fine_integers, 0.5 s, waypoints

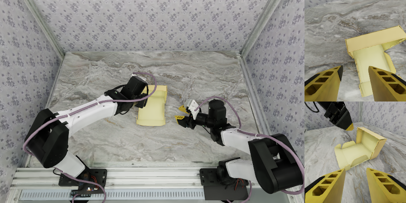R 265 -122 99, 46 82 -35, 87 -49 0, 40. L 346 72 123, 62 -14 -77, -29 -96 -6, 51. Camera -112 -3 855, 50 1 -86, 0 -100 -1
26483,-12240,9891,-18949,-11098,-13091,4038,34562,7199,12272,28807,-4533,10417,5093

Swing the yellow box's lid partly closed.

26414,-12205,9914,-19056,-11040,-13017,4140,35557,5197,13772,25439,-10997,8625,6556
